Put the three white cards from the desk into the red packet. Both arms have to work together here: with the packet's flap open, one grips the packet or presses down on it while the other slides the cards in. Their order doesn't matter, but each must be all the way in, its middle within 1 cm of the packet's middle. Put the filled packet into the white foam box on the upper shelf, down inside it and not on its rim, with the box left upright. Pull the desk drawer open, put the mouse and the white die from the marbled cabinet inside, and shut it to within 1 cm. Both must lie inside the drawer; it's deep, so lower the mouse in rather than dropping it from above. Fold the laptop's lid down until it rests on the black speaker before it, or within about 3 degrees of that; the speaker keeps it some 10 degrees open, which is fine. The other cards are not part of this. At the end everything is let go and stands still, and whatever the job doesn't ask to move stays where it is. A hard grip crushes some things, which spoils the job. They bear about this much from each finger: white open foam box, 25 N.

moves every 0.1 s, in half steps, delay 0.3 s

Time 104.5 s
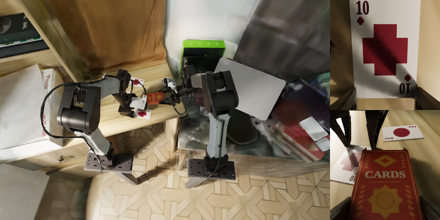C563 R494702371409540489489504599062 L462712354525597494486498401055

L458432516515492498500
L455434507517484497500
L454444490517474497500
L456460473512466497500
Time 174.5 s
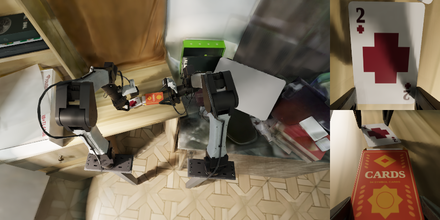C563 R494702371409540488489504599062 L452707361529596497541485410055

L501466521520502497500
L500462523520502497500
L500460526521502499500
L500460526521502499500
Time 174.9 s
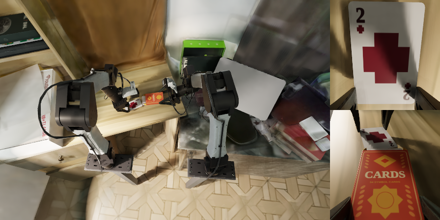C563 R494702371409540488489504599062 L453708360530595497539485409055

L500460526521502499500
L500466523518502498500
L500476516511500498500
L500486512506500499500
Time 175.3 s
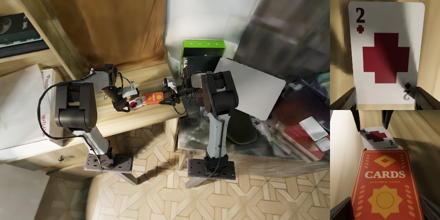C563 R494702371409540488489504599062 L453706361530595500538488408055

L500490512
L499490510
L501490509
L501492509
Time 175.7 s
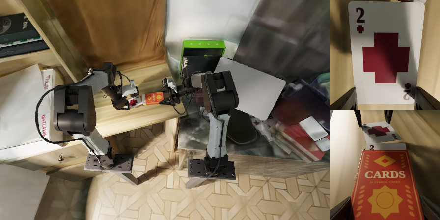C563 R494702371409540488489504599062 L453705362530595503538491408055

L501494506
L501494506
L502496503
R501504502
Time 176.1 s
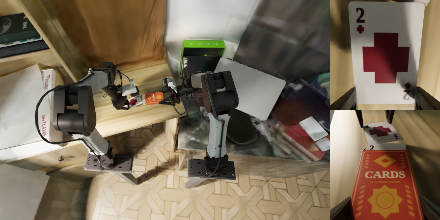C563 R494701371409539488489504599062 L453704362530595504537492407055

hold
R501504502
L503496501497496507508
R501504502 L505494501492494514500
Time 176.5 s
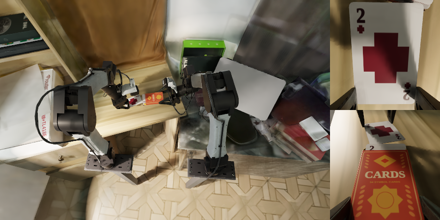C563 R494701371409539488489504599063 L453703363530595505537493407055

L504496502494494513500
L504506502495494510500
L500514493493494507500
L503516493493496507500
L509516495494498506500
